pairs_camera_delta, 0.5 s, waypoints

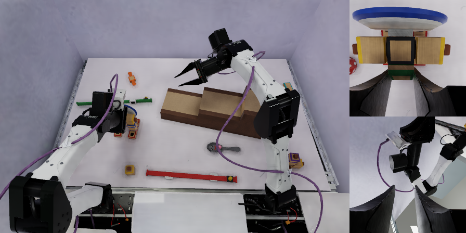R 19 -130 746, -89 34 29, 40 91 15, 29. L -220 36 845, 10 -11 99, 99 12 -8, 31. Camera 836, -2 -51 -86

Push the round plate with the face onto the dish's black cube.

R: position x=+0 y=+0 z=+0 grip=+1 | L: position x=+0 y=+0 z=-1 rotation rx=-0.7 ry=+0.4 rz=-0.1 grip=-31
